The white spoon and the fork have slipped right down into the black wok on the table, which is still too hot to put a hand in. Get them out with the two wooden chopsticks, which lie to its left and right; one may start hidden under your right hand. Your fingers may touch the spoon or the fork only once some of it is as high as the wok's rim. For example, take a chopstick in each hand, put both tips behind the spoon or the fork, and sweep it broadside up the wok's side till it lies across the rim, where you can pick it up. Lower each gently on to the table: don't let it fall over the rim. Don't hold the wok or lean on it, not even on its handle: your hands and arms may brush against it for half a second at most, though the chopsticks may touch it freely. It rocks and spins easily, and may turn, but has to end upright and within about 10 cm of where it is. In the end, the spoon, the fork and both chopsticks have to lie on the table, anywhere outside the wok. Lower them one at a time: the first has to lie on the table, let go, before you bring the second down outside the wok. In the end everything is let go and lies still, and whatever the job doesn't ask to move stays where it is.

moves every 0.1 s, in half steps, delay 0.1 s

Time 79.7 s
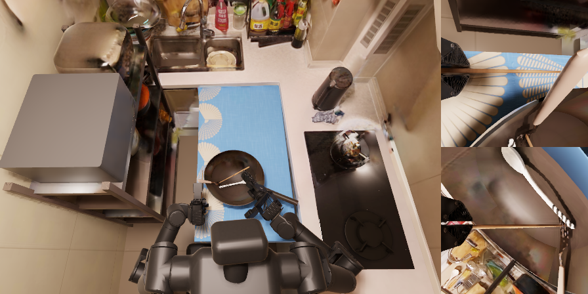C565 R521796354458539582427432495005e610762240 L467832325500591541600501498014e421776237

L499472494504498498514
L498458492507496497513
L497450493520490491513
L492450497530486488507
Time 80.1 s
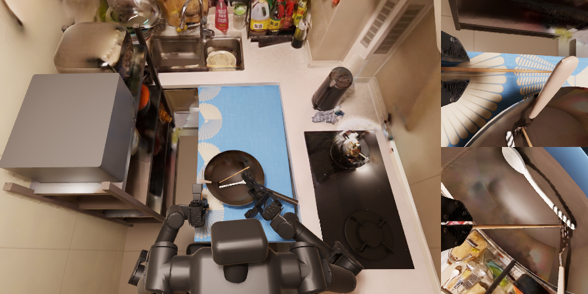C565 R521796354458539582427432495005e610762240 L467825325502588548600497501029e420774230

L490454494536482483505
L491458495542480480500
L493464490543478480500
L500468487543480478500
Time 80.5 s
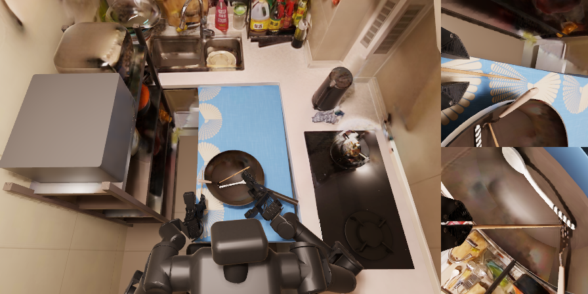C565 R521796354458539582427432495005e610762240 L464814328503567574597482513033e418766211

L500472487543480478500
L496474491543478478500e551470430
L498476492543478478500
L496474497543478478500
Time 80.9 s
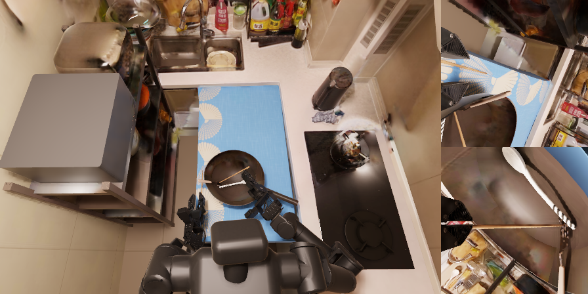C565 R521796354458539582427432495005e610762240 L464806328500541591592463516033e424759198

L508468503539482475500
L517462512536486474500e534530521
L522460518532492478500e511534537
L530466521525498482500
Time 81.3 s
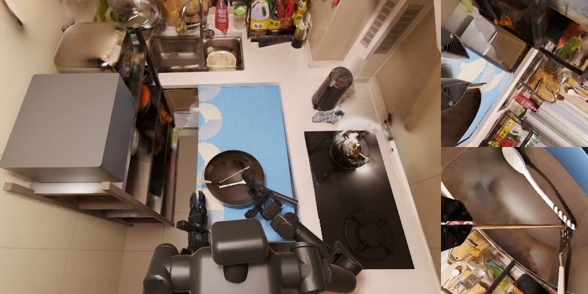C565 R521796354458539582427432495005e610762240 L466797330493512599580442512033e434762197

L519482513513500490500
L507494506e496506511
Le487502506
hold
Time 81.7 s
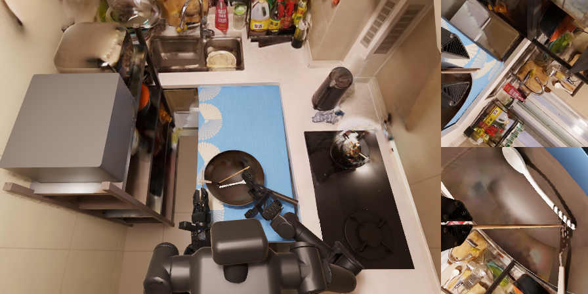C565 R521796354458539582427432495005e610762240 L468795332494506600578438509033e435765200

hold
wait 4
L498502510
L499504521499498498500
L499506536
